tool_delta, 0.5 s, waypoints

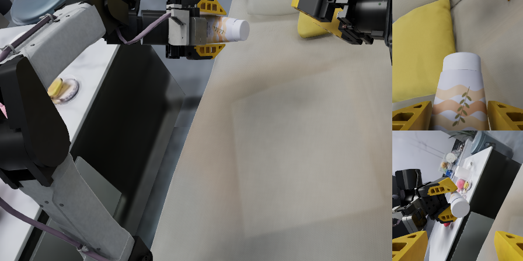R -26 483 571, -81 10 57, 32 90 29, 57. L -182 509 626, 83 53 15, -30 66 -69, 47. Camera 714, -32 73 60, 91 40 0

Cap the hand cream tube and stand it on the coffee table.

R498498494500499498501 L449531349487434476456
